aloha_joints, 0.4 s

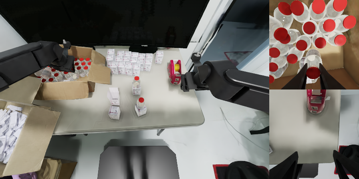R joints -44 46 76 -117 -60 -64 68, 485 -213 149, 26 1 -97, 7 -100 1, 66. L joints 53 -47 -74 71 75 17 -60, 619 355 97, 18 -1 -98, -11 -99 -1, 22. Torso joints 40. Base. Camera 220 25 591, 49 0 -87, -1 -100 0
[0.923, -0.816, -1.287, 1.247, 1.312, 0.304, -1.054, 0.22, -0.773, 0.802, 1.318, -2.042, -1.053, -1.115, 1.182, 0.66, 0.040, 0.000, 0.000, 0.000]

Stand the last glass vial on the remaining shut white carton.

[1.002, -0.883, -1.211, 1.406, 1.294, 0.382, -1.253, 0.17, -0.773, 0.802, 1.318, -2.042, -1.053, -1.115, 1.182, 0.67, 0.040, 0.000, 0.000, 0.000]
